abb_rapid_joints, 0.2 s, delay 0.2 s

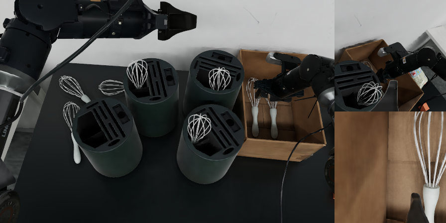R joints 5 144 -127 14 64 -1, 549 -197 101, 22 23 -95, 5 -97 -22, 43. L joints -4 104 -110 -59 61 26, 448 78 461, 47 -80 -37, -57 -60 56, 76. Camera 86 44 800, 47 6 -88, 13 -99 0
T_ROB_R: MoveAbsJ [5.2,143.5,-127.2,13.7,63.9,-0.9], vmax, fine, tool0;
T_ROB_R: g_MoveTo 43.5;
T_ROB_L: MoveAbsJ [-4.0,103.7,-109.5,-58.7,60.7,26.2], vmax, fine, tool0;
T_ROB_L: g_MoveTo 75.9;

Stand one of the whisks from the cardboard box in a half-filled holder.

T_ROB_R: MoveAbsJ [6.3,150.4,-125.6,13.8,59.7,-2.0], vmax, fine, tool0;
T_ROB_R: g_MoveTo 43.7;
T_ROB_L: MoveAbsJ [-3.9,102.8,-109.5,-58.6,60.2,26.1], vmax, fine, tool0;
T_ROB_L: g_MoveTo 76.2;
